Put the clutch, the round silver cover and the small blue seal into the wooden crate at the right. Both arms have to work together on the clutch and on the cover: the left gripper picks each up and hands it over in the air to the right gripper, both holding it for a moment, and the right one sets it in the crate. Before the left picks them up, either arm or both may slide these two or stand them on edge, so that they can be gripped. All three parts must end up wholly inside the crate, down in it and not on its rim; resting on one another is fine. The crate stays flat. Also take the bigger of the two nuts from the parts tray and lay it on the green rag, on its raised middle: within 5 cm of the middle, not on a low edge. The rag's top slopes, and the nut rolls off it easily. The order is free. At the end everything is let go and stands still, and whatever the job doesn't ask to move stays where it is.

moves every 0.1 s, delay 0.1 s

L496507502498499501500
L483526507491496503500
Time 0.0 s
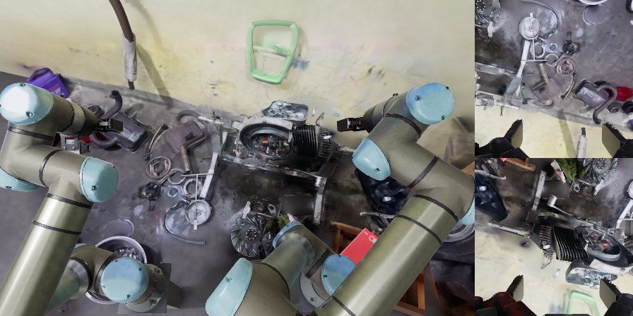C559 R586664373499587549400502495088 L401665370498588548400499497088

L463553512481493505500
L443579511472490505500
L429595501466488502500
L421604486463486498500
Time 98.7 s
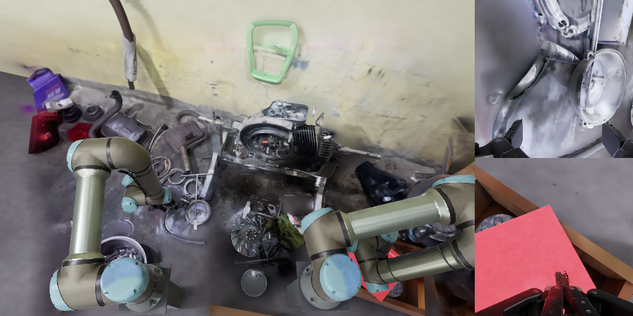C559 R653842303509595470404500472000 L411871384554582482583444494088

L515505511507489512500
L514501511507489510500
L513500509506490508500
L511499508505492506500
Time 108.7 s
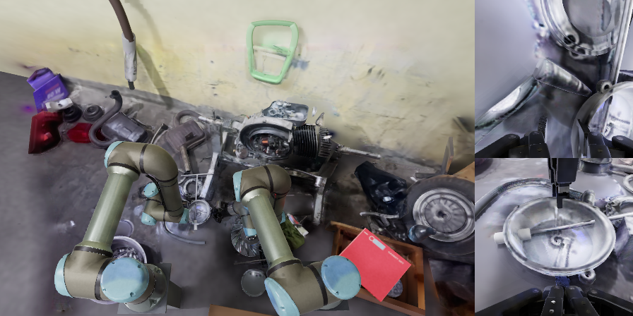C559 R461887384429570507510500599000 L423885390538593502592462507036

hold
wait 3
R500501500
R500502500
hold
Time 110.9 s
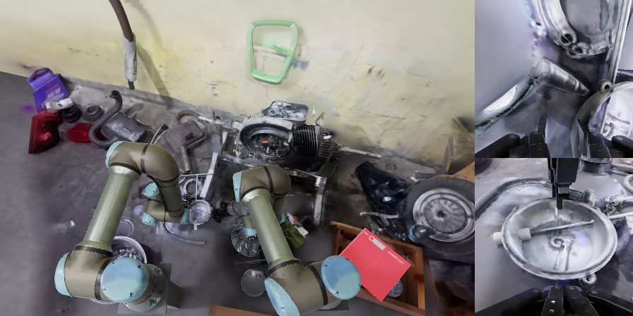C559 R460887384429570507510500599000 L424885389537593502592463507036

L502500500
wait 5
L502499500
L503499500
L503498500
L504497500
L504496500
L504495501
L505495501
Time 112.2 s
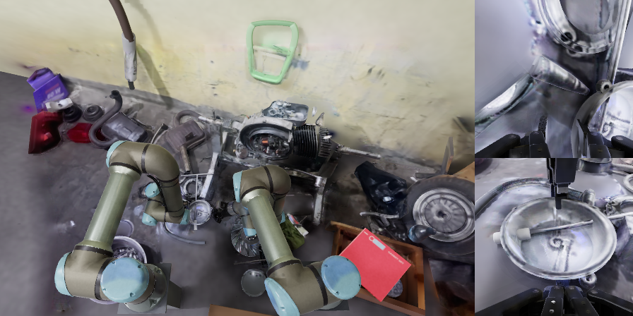C559 R460887384429570507510500599000 L425885389537593502593463507035

L505495502
L505495502
L505494502
L505494502
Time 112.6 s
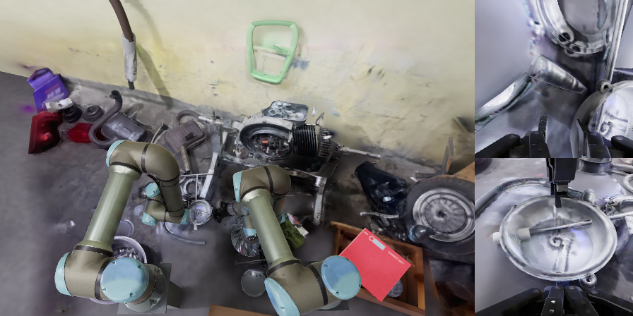C559 R460887384429570508510500599000 L425884389537593502593463507035

L505494502
L504494502
L505494501
L505494502
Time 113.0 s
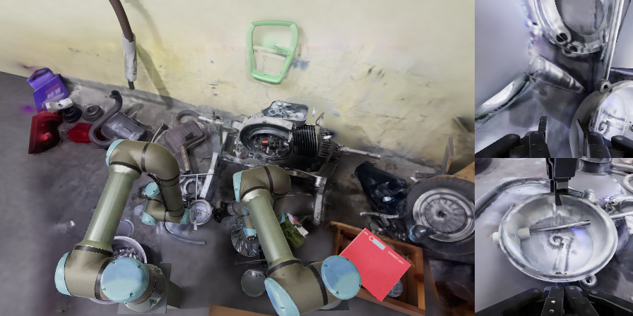C559 R460887384429570508510500599000 L425882389537593502593463507035

L505494502
L505494502
L505494502
L505494502
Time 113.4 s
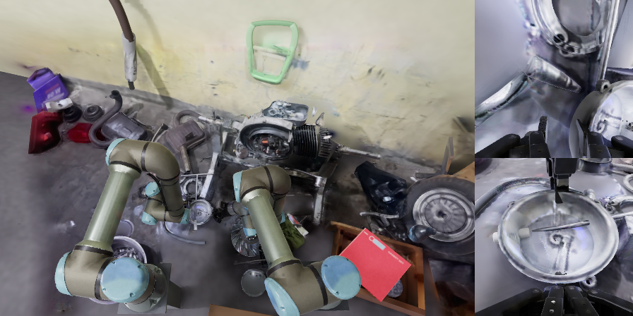C559 R461887384429570508511500599000 L425881389537593502593463507035

L505494502
L505494501
L505494501
L505493501
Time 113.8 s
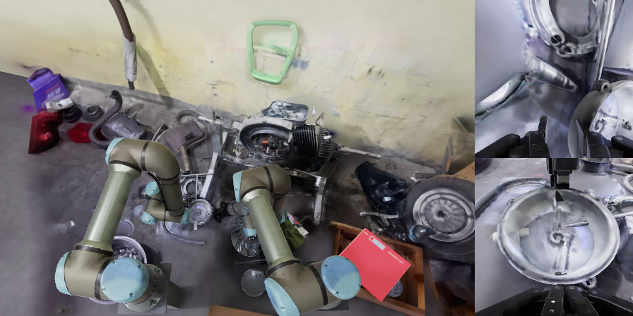C559 R461887384429570508511500599000 L426880389537593502593463507035

L505493501
L505494502
L505494502
L505494502
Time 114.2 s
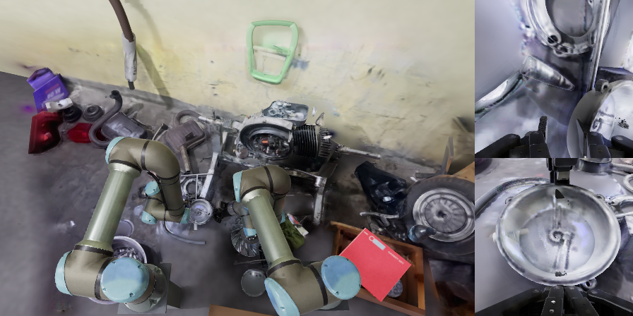C559 R461887384429570508511500599000 L426878389537593502593463507035

L505493501
L505494501
L505494501
L505494501
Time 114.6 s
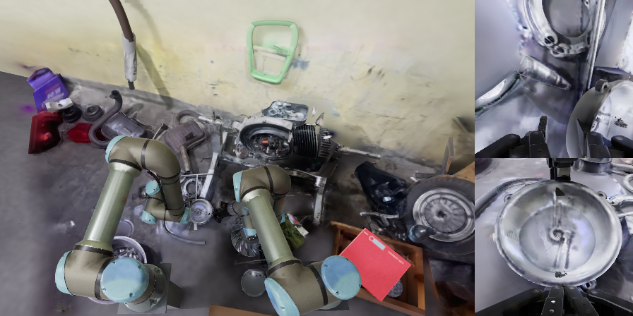C559 R461887384429570508511500599000 L427877389537593502593463507035

L506493501
L506493501
L506494502
L506494502
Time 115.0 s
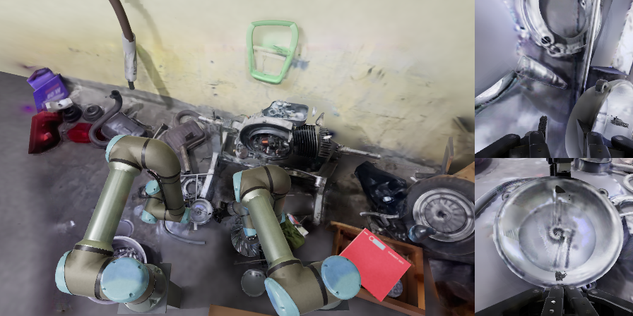C559 R461887384429570508511500599000 L428875388537593502593463507035

L506494501
L506494500
L507494500
L507494501
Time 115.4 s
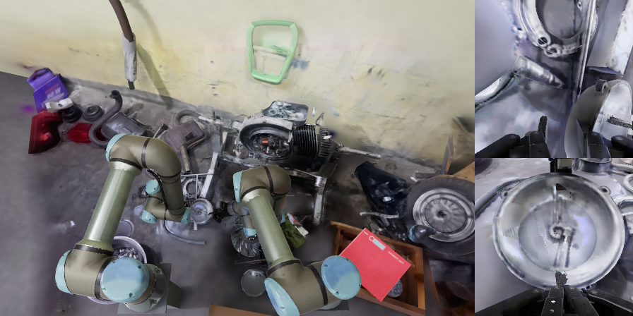C559 R461887384429570508511500599000 L428874388537593502593463507035

L507494501
L507494501
L507494500
L508494500
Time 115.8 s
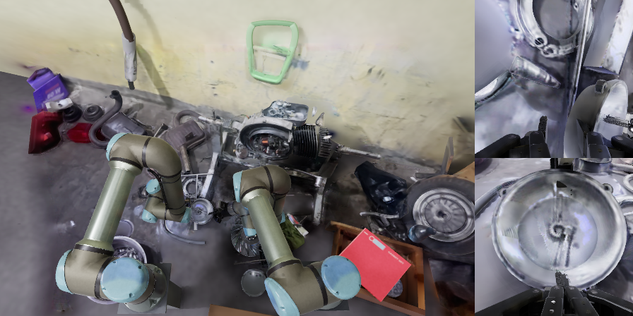C559 R461887384429570508511500599000 L429872388537593502593463507035

L508494500
L507496500
L500500500500500500500
L500500500
